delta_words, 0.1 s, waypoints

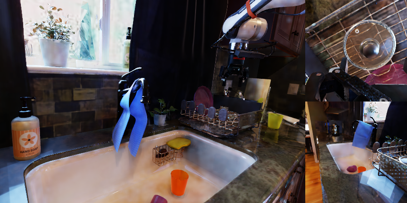R 422 55 890, 1 100 -1, -99 1 -15, 88. Camera 292, 1 18 98, 100 -8 0

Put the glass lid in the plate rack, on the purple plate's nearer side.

R up 3 away 2 tipaway 0 close 1
